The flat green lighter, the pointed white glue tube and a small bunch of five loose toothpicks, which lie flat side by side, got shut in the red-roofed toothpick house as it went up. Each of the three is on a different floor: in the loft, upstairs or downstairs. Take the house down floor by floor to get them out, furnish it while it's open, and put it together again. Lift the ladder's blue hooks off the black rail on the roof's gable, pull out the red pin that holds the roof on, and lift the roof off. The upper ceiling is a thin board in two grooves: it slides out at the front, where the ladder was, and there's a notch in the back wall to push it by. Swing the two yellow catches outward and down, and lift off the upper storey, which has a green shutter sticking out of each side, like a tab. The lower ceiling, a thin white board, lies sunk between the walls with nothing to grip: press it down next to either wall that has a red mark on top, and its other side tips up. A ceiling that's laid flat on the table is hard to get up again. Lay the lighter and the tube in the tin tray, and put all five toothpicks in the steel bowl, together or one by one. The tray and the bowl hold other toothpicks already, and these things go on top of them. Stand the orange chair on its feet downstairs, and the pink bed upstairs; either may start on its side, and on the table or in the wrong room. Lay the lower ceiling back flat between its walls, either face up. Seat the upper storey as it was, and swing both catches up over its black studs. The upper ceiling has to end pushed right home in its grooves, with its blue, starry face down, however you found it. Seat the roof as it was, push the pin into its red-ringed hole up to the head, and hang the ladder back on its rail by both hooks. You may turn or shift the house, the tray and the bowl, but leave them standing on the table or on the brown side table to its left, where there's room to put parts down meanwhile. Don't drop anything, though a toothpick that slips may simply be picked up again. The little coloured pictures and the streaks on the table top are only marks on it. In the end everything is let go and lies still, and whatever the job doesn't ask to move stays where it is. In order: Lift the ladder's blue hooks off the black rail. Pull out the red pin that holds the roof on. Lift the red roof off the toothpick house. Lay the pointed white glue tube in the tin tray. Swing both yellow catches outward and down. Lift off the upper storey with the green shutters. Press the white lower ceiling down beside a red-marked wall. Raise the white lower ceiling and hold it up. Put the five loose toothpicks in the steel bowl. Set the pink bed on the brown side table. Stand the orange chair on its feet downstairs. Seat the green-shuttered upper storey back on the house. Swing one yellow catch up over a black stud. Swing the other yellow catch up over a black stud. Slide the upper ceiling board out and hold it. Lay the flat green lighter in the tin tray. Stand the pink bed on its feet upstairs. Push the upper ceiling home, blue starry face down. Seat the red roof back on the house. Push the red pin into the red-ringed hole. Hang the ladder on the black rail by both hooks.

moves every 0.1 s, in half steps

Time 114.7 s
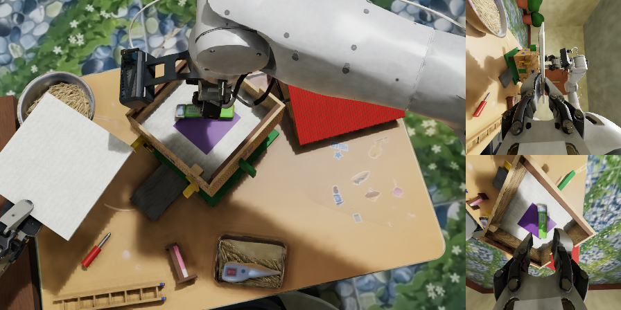C576 R489700320481598501500499600037e570627289 L430695284553499585500400499005e378628193

R500512500
R500516500e494488501
R500516500e494486501
R504512503
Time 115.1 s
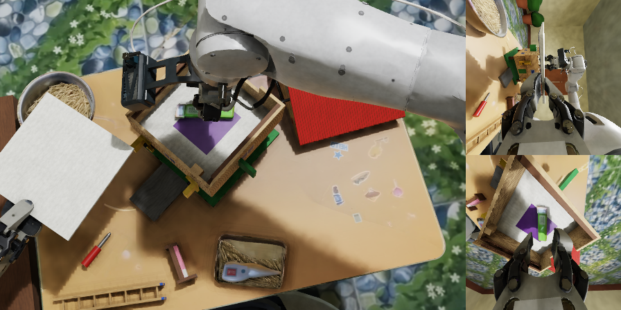C576 R489703320481598501500499600037e569626289 L430695284553499585500400499005e378628193

R502512500
R498514498
R500514498
R500514498
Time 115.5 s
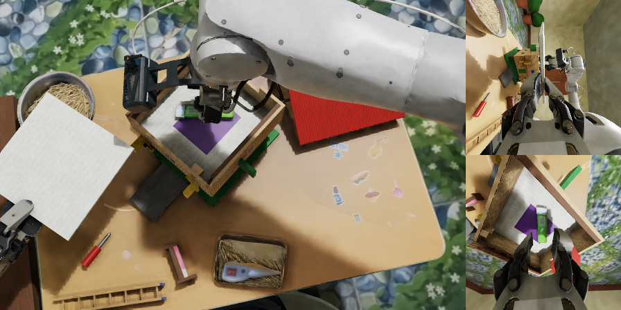C576 R489705320481598501500499600037e569627289 L430695284553499585500400499005e378628193

R500514500e494494501
R498516500e494494501
R500514500
R500514500
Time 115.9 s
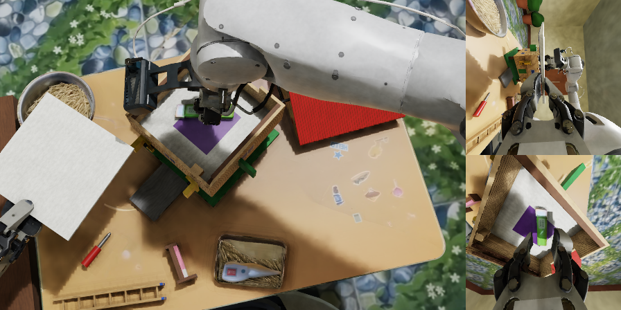C576 R489708320481598502500499600037e568627289 L430695284553499585500400499005e378628193

R500514498
R500514498
R500516498
R500514500
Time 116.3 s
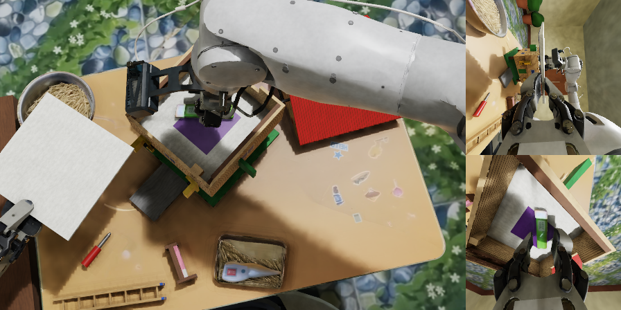C576 R489710320481598502501499600037e568628289 L430695284553499585500400499005e378628193

R500510498
R500508498
R500510498
R500510498
